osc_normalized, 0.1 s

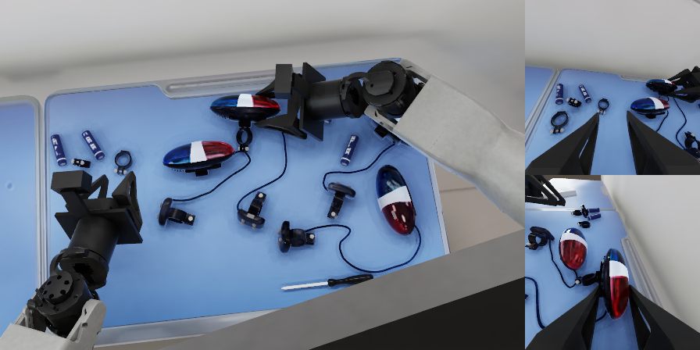R 535 -91 28, 35 78 -51, 93 -37 6, 44. L 478 149 67, 81 -40 -44, -31 -91 26, 42. Camera 150 37 964, 29 -9 -95, -31 -95 0

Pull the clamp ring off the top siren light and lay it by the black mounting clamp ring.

[-0.001, -0.002, 0.028, 0.000, 0.000, 0.000, 1.00, -0.022, -0.091, 0.018, -0.077, -0.011, -0.023, 0.05]
